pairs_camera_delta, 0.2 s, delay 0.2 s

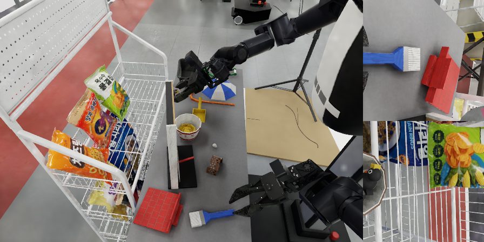R -43 -119 1048, -77 33 55, 19 -71 68, 70. L 169 276 732, -80 52 32, -18 -70 69, 35. Camera 763, -1 -70 -71

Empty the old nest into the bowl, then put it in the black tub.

R: position x=+30 y=+29 z=-44 rotation rx=-0.9 ry=+1.5 rz=-0.5 grip=-41 | L: position x=+0 y=+0 z=+0 rotation rx=+0.0 ry=+0.1 rz=+0.0 grip=-1
